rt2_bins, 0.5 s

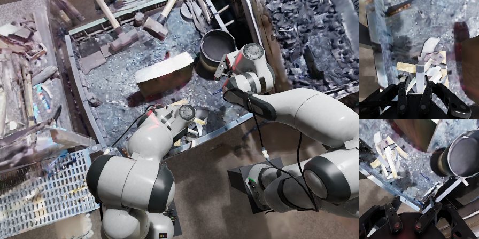R 480 -242 289, 0 0 -100, 77 -64 0, 90. L 381 57 128, 4 12 -99, 100 1 4, 52. Camera 198 92 1304, 18 -5 -98, -25 -97 0

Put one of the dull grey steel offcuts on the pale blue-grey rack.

0 128 128 128 128 128 128 0 128 129 122 128 128 128 109
